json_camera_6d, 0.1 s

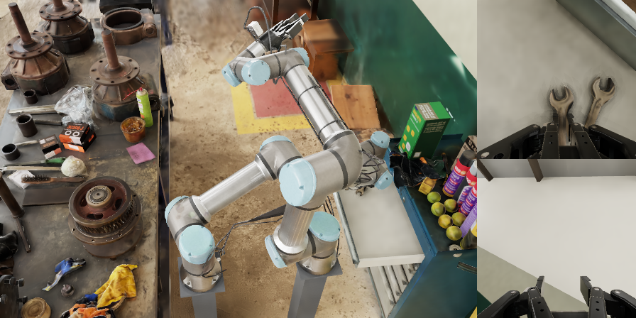R 207 -471 1438, 75 -65 10, 38 31 -87, 56. L 580 127 1995, -1 68 73, -71 -52 48, 15. Camera 2138, 0 -68 -73
{"right": {"position": [0.207, -0.471, 1.438], "rotation": [-0.539, -0.693, -0.479, 0.378, 0.309, -0.873], "gripper": 0.056}, "left": {"position": [0.580, 0.127, 1.995], "rotation": [-0.706, 0.517, -0.484, -0.708, -0.521, 0.477], "gripper": 0.015}}

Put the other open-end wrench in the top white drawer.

{"right": {"position": [0.206, -0.471, 1.438], "rotation": [-0.539, -0.693, -0.479, 0.378, 0.310, -0.873], "gripper": 0.056}, "left": {"position": [0.580, 0.128, 1.994], "rotation": [-0.707, 0.517, -0.483, -0.708, -0.521, 0.477], "gripper": 0.029}}
